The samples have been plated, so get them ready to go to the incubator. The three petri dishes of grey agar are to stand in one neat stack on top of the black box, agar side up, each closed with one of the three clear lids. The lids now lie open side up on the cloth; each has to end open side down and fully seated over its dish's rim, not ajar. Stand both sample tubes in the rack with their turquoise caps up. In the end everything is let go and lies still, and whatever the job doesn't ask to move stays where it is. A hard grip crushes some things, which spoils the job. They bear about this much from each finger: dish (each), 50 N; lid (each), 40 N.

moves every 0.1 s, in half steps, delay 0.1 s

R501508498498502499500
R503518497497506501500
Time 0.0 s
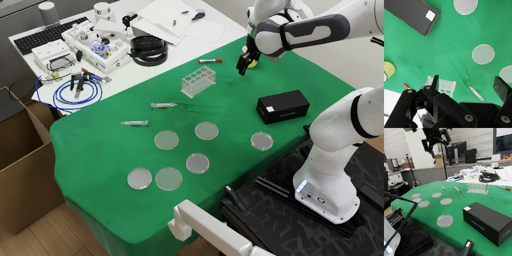C548 R549687483494597522437514424088e625590379

R508540490493512502500
R511562487490520503500
R517592481488528504494
R521616478485536505494
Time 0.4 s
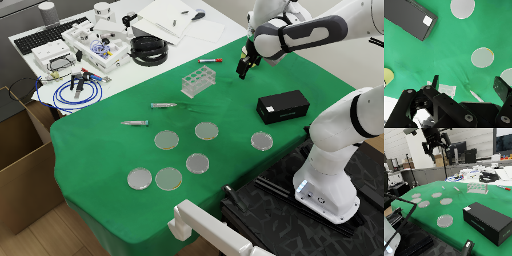C548 R551694481496598519432511428086e622589381

R526640473482544504474
R529654472482548504479
R529660472482552502461
R530662470483552500471
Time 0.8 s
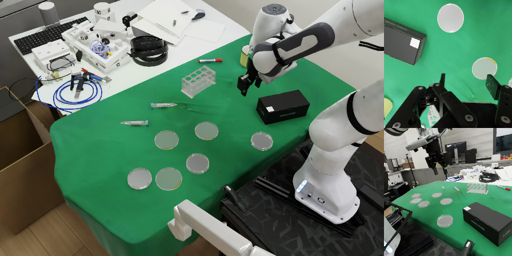C548 R554711477497599511420504441063e617586388

R528664469485554501466
R528664469485554499476
R528662469487552500485
R528658469490550499495
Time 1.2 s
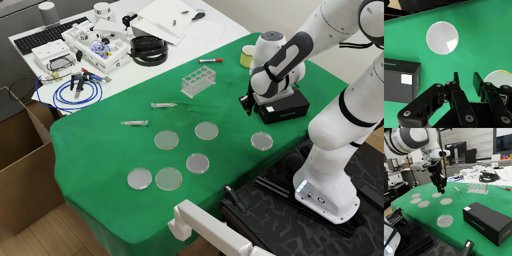C548 R560737471499600504406500466024e602585407

R524634474492542499500
R520614479494536498500
R513582488496528499500
R506556496500520500500
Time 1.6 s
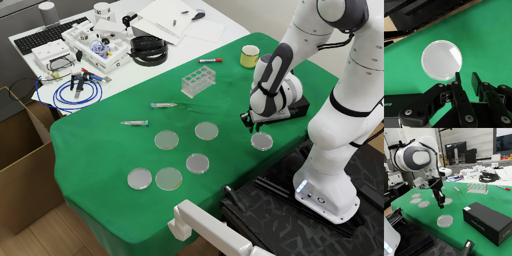C548 R563753467500600500402500481024e591589424

R501532504502514501500
R498514506502510501500
R497506508502508501500
R497500508501506503500
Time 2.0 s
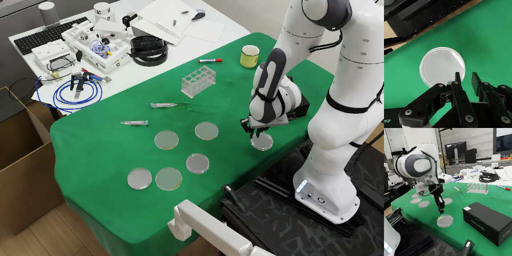C548 R564759466501600499401501487024e586592431

R498500506
R499500504
hold
hold
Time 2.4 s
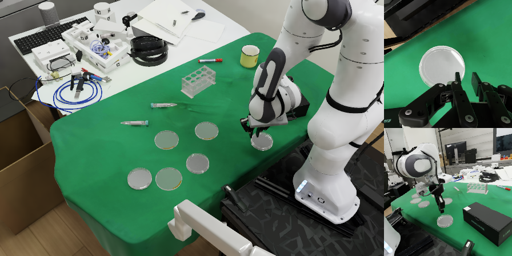C548 R564758466500600500401500488024e586592431

hold
hold
hold
hold
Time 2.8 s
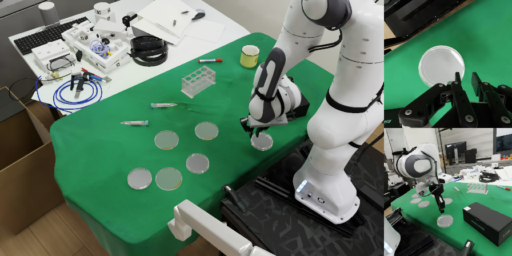C548 R564759467500600500401500489024e586592432

hold
R500502500
R500504500
R500512500
R500518500
R500526500
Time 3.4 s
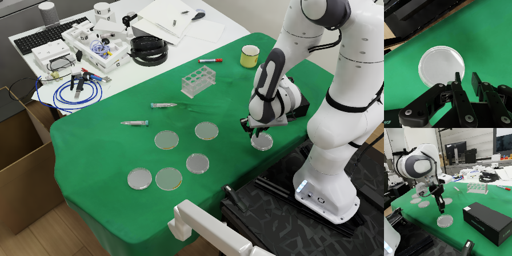C548 R564759466500600500401500489024e586593433

R498532499
R497534501
R497536503
R497532503
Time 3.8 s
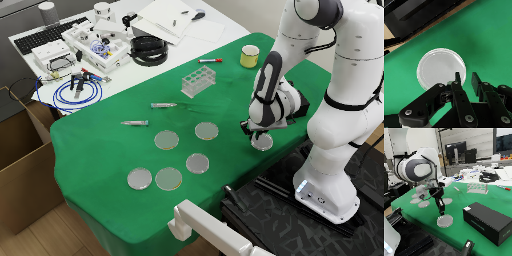C548 R564763466499600500401499489024e584596437

R497526503
R497516503
R497510503
R497504503
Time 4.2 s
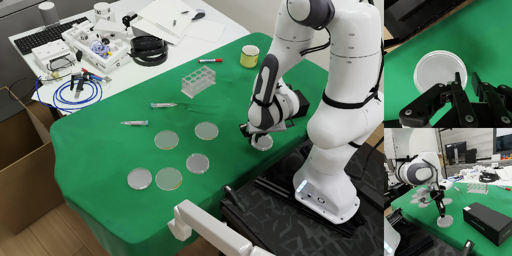C548 R564766466499600500401499489024e581599441

R497500503
R497500503
hold
hold
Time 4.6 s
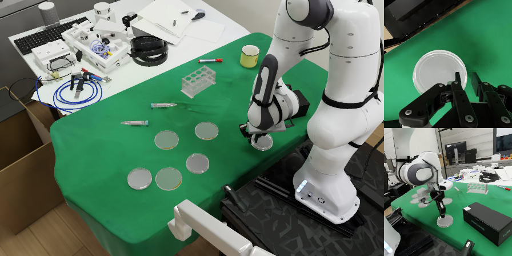C548 R563767466499600500401499489024e581599441

hold
hold
hold
hold
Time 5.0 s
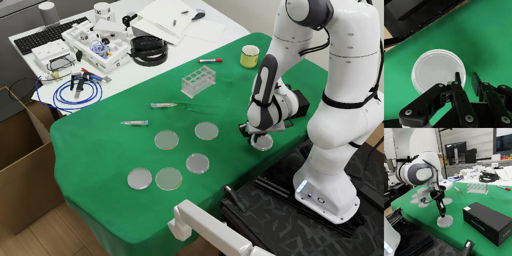C548 R563767466499600500401499489024e581599441

hold
R504500501
hold
hold
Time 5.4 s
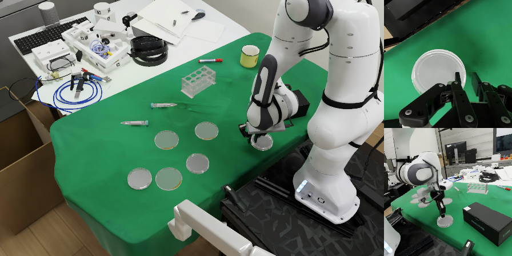C548 R563767466500600500401500489024e580599441

hold
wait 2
R500500500500500500476
R500500500500500500476
R500500500500500500479
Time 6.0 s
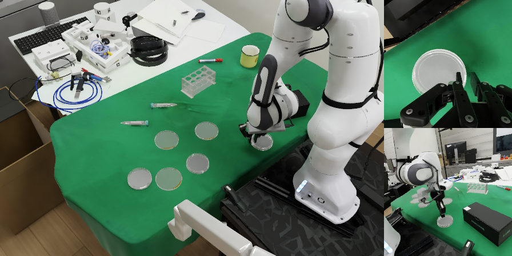C548 R563767466500600500401500489016e580599441

R500500500500500500490
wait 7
R500486500500498500497
R502472501
R505444504501482498497
R508416507501470498497
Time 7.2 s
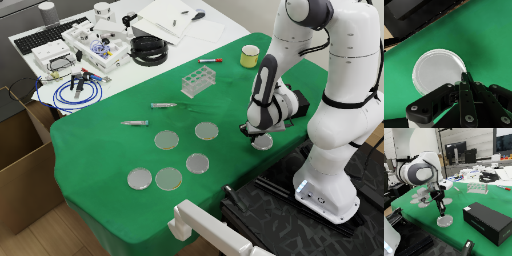C548 R563766467500600500401500489003e581598440

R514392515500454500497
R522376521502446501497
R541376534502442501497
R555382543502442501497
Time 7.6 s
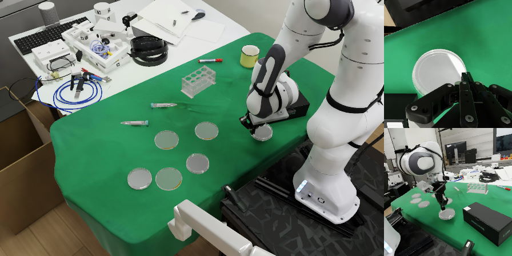C548 R563755470500600499405500470003e589591429

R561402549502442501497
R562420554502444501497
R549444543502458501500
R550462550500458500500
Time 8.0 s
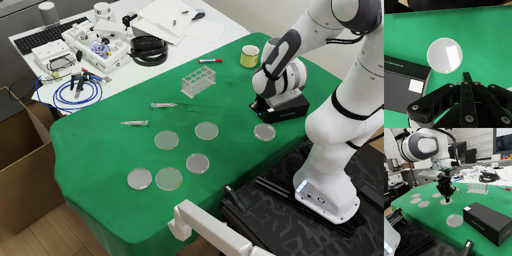C548 R571741479500600500417500444000e599586416

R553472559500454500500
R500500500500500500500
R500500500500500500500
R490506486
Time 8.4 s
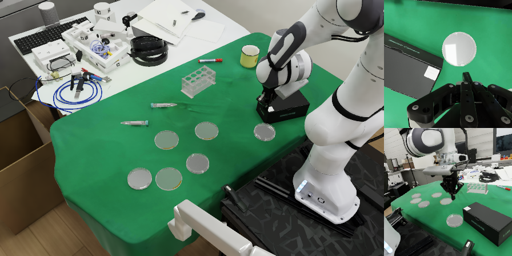C548 R574738484499600500423500436000e601585414

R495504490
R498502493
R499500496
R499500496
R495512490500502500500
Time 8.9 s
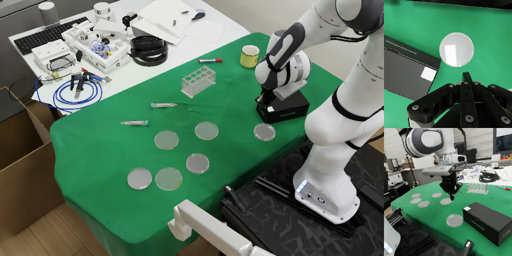C548 R573739483500600500424500436000e601585415

R493524485500506500500
R488550481500520500514
R484572479502534501511
R481588476502544501521
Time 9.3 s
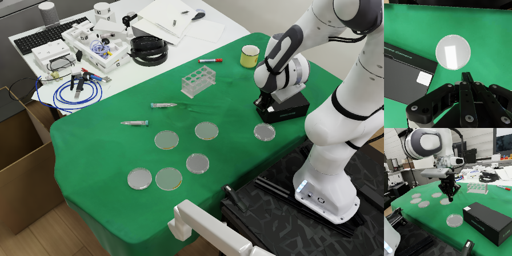C548 R572742481500600500420500440008e599586417

R479598476500550500512
R480588478500544500510
R482574485500536500500
R486548497500522500500
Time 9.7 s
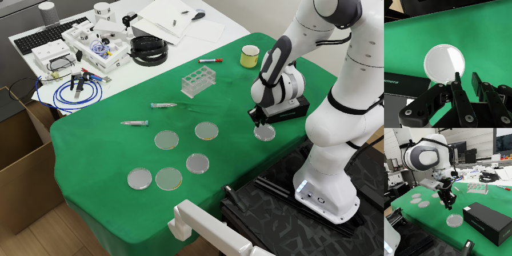C548 R570754476500600499408500460024e592590429

R491526507502512501500
R493510514502506501500
R493502514
R493500513
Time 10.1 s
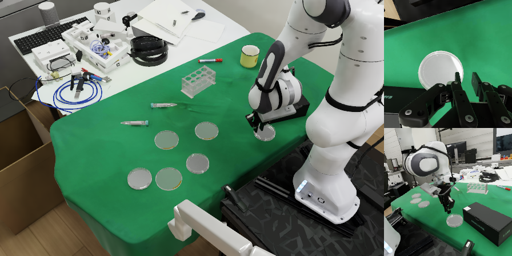C548 R569758475500600499406500466024e589593434

R496500511
R497502508
R498502506
hold
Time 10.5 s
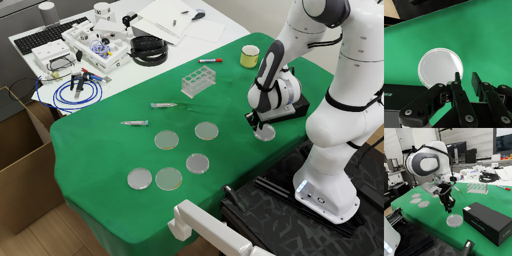C548 R568758476500600499406500467024e589593435

hold
hold
hold
hold
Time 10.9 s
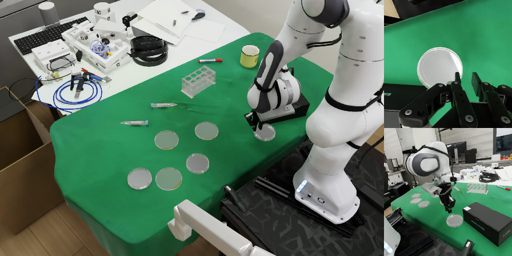C548 R568759476500600500406500467024e588593435

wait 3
R500502500
R500504500
R502512501
R502520501
R502528501
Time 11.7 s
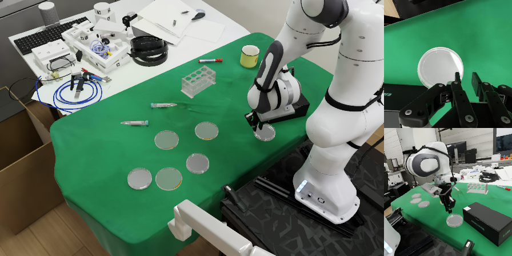C548 R569759476500600500406500467024e588594436

R501532503
R501534504
R502536505
R502530505
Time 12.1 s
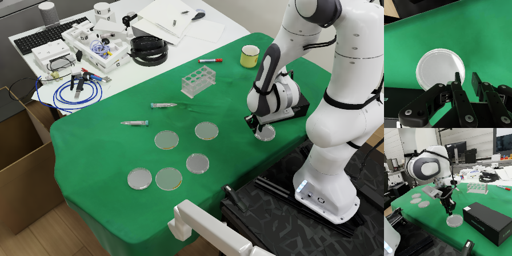C548 R569763476500600500406500467024e586596440

R501526504
R501516504
R501510503
R501504503
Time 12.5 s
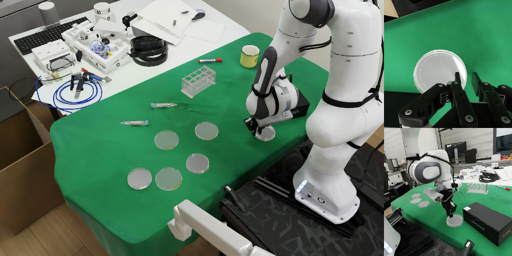C548 R569766477501600500406501467024e584599443

hold
hold
hold
hold
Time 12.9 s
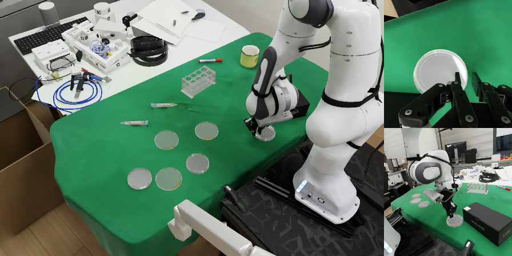C548 R569767477501600500405501468024e584599444

hold
hold
hold
hold
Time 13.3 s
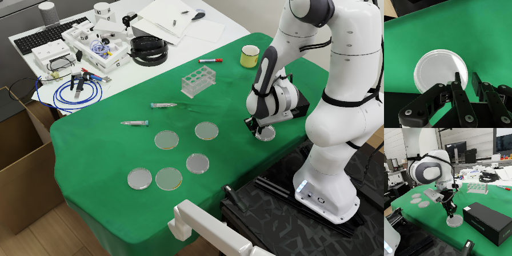C548 R569767477500600500406500467024e585599444

hold
R500500500502498501476
R500500500502498501476
R501500498500500500479
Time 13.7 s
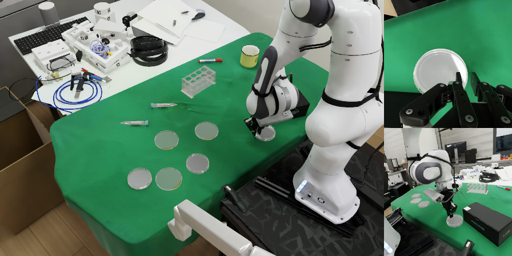C548 R569767477500600500406500467016e585600444

R501500496500500500489
hold
hold
hold
